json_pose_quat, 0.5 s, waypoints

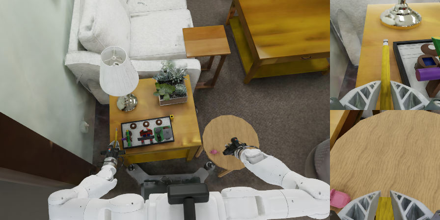R 335 -352 77, 50 15 -85, 28 -96 0, 18. L 414 353 63, 85 -4 -52, -5 -100 0, 10. Camera 17 59 1433, 40 -2 -92, -7 -100 -1
{"right": {"position": [0.335, -0.352, 0.077], "rotation": [0.039, -0.953, -0.134, -0.270], "gripper": 0.018}, "left": {"position": [0.414, 0.353, 0.063], "rotation": [0.013, 0.873, -0.019, 0.488], "gripper": 0.010}}

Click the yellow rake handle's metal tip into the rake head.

{"right": {"position": [0.343, -0.328, 0.089], "rotation": [0.028, -0.932, -0.183, -0.311], "gripper": 0.005}, "left": {"position": [0.417, 0.331, 0.083], "rotation": [0.043, 0.870, -0.059, 0.487], "gripper": 0.000}}
